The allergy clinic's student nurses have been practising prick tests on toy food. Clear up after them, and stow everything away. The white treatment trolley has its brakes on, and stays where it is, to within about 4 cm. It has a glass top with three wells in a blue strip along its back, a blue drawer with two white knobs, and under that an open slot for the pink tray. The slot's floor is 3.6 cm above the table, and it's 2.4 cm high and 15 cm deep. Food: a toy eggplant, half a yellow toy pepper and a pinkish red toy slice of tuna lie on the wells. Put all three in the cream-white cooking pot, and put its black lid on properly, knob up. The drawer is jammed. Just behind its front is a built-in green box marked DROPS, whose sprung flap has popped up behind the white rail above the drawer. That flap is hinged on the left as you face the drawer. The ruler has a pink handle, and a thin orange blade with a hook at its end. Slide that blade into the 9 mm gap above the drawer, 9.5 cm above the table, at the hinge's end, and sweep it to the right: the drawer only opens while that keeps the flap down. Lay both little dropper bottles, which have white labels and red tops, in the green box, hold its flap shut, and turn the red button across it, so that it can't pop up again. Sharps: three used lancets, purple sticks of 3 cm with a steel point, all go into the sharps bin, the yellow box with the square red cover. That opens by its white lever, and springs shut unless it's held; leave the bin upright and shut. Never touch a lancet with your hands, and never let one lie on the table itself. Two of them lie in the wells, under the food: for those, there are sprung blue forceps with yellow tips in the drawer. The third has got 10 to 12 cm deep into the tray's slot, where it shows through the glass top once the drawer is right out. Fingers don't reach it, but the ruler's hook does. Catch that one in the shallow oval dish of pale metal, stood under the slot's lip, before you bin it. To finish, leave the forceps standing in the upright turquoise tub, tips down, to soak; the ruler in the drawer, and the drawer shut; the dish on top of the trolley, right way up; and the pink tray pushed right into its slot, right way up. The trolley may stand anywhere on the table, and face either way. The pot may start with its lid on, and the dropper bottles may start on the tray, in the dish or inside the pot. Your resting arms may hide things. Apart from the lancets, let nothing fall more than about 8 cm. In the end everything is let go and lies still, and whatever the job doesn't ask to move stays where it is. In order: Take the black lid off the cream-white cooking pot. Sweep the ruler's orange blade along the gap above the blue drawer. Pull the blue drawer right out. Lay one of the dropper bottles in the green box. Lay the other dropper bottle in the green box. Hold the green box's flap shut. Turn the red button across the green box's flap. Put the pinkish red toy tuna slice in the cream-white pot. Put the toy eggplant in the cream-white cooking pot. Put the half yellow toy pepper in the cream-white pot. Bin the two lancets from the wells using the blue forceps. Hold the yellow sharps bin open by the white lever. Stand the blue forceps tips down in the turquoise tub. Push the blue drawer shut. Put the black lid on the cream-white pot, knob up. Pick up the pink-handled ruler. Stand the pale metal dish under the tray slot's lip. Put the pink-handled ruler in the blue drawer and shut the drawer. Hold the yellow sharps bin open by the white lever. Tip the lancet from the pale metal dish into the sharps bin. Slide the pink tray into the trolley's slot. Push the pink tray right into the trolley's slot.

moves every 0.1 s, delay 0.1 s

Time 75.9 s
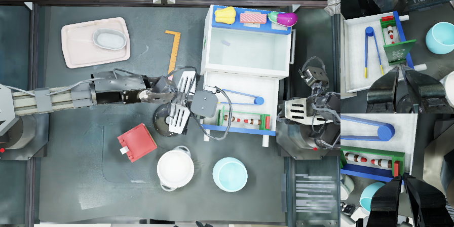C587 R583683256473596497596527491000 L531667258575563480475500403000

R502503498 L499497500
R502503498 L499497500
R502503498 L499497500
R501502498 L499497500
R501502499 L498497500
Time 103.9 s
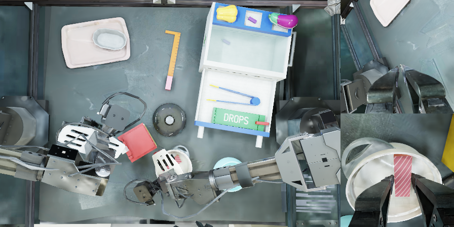C587 R504710220495599509451490586023 L449665255468575557575557467000

R506504502
R506504502
R506504502
R506504502
R504502501
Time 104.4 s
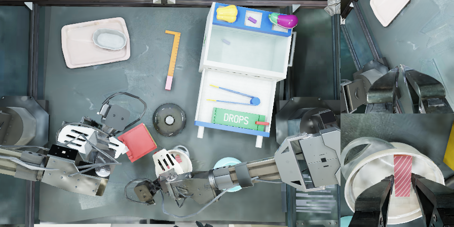C587 R505710220496599509451490586023 L449665255468575557575557467000

R502501501
hold
hold
hold
hold
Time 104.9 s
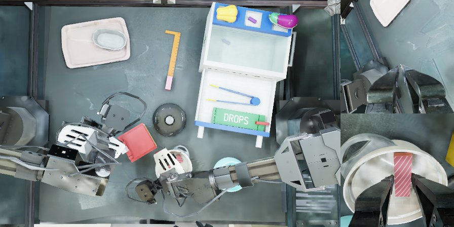C587 R506711220497600509451490586023 L449665255468575557575557467000

hold
R500499501500500501514
R500499500500500501508
hold
R499498499
